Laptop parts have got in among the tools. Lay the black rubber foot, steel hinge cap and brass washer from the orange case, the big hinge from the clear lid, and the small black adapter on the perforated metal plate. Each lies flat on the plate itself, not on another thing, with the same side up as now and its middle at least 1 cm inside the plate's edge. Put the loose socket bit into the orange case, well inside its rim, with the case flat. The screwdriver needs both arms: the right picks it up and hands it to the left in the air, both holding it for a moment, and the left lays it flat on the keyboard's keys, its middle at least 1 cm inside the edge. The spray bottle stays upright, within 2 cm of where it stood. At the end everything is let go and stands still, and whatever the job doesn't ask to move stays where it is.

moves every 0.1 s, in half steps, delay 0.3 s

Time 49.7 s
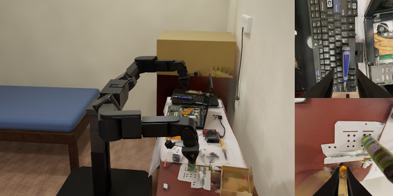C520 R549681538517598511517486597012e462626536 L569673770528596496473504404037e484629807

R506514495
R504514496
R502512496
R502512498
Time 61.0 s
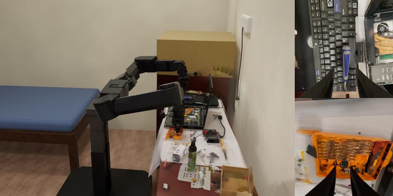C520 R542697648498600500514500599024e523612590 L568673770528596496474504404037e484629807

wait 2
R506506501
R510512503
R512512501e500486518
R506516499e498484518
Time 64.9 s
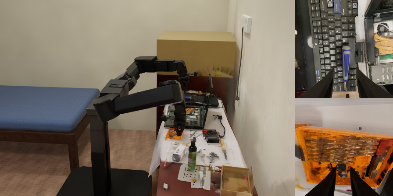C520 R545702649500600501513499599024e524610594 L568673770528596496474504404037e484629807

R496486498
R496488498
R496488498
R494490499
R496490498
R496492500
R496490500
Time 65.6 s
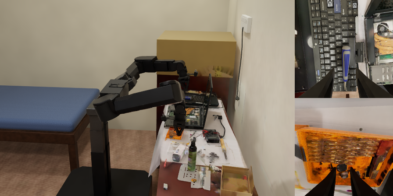C520 R545702648500600501513499599024e524610594 L568673770528596496474504404037e484629807

R496490500
R496494500
R500494502
R502494502
R502496502
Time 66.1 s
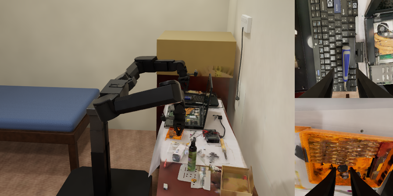C520 R544702648500600500513500599024e524610593 L568673770528596496474504404037e484629807

R502496502
R502496502
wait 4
R500500500
R498502502
R496504500
R498506500
R498508500
R498510500
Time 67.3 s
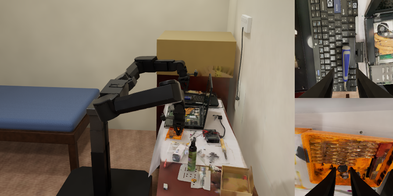C520 R543701648500600500513500599024e523610593 L568673770528596496474504404037e484629807

R498508500
R498506500
R498506502
R498506502
R498504502
R498504500
R498504500
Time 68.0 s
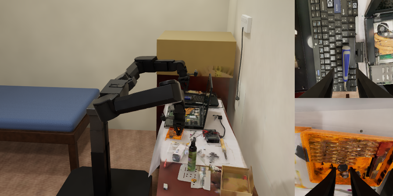C520 R544701648500600500513500599024e523610593 L568673770528596496474504404037e484629807

R498504500
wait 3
R498496500
R498490500
R498490500
R498492500
R496492500
R496492500
R496496500
R498498498
R496500498
R498502500
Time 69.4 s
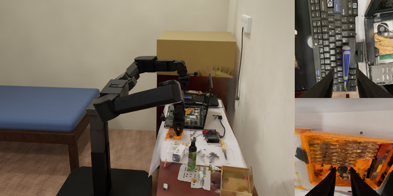C520 R543702648500600500514500599024e524610593 L568673770528596496474504404037e484629807

R496504500
R496506500
R496504500
R496504500
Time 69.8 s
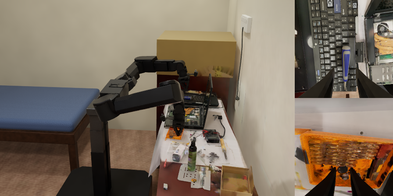C520 R543702648500600500513500599024e524610593 L568673770528596496474504404037e484629807

R496504500
R496504500
R496502500
R496502500
R496502500
R496502500
R496504500
R496506500
R496504500500500502475
R496504500500500504475
R496506496498500502485
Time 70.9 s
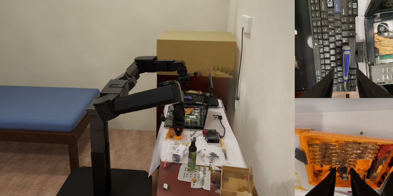C520 R543702648501600500513500599024e524611593 L568673770528596496474504404037e484629807

R500504496498500500485
R498504496498500502485
R498504496
R500504496
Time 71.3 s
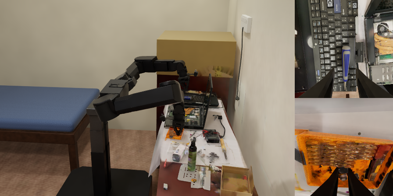C520 R543702649501600501513499599016e524611593 L568673770528596496474504404037e484629807

R500504496
R500504496
R500504496
R500504496
R500506496
R500506496
R500506496
R498506496
R500498496
R502492496
R502486498
R506480497
R510470497
R512462499
R518466498499500492490
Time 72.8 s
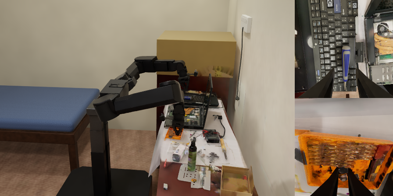C520 R542702649498600501513499599016e524610593 L568673770528596496474504404037e484629807

R518476498499500492490
R514484498499500494490
R514484498499500492490
R514484498499500492490
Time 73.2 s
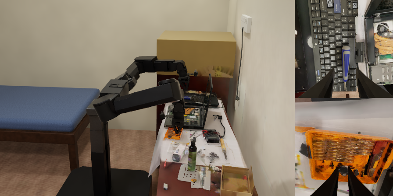C520 R542700648496600500513500599016e523609593 L568673770528596496474504404037e484629807

R512484499
R510488499
R506492499
R504496500
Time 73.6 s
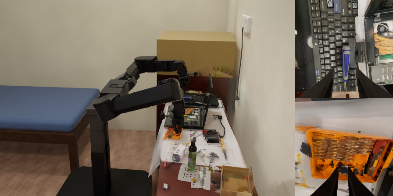C520 R542699648497600500513500599016e522608593 L568673770528596496474504404037e484629807

hold
hold
hold
hold
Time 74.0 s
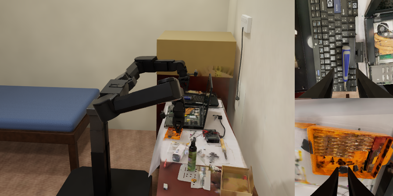C520 R543698648498600500513500599016e522607594 L568673770528596496474504404037e484629807

R500464496
R497430490
R498430466502508496490
R491458439502514498490
R476478426500516504490e453478441
R478492452498508504490e469480471
R483496454498508502490
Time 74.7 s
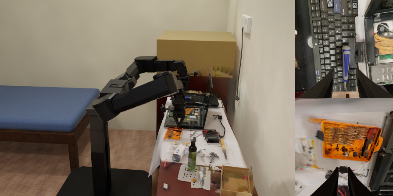C520 R544686645502600500515499599016e516600591 L568673770528596496474504404037e484629807

R479508438500512504490
R475506418500516504490
R481504442500510504490
R482504448500508502490
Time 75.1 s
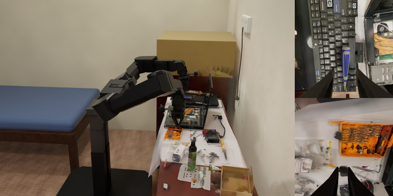C520 R541684635501600501522499597016e509597582 L568673770528596496474504404037e484629807

R479506438498512502490
R477504420500516502490
R482504446500510502490
R480504448500510502490
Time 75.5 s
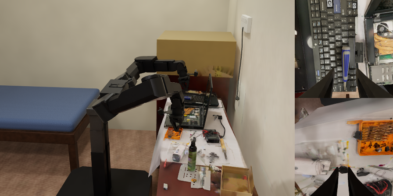C520 R538684622500600501530499595016e502598572 L568673770528596496474504404037e484629807

R479504438498510502490e460522450
R475504420500516502490e446530436
R478508450504510504490
R481506454502508504490
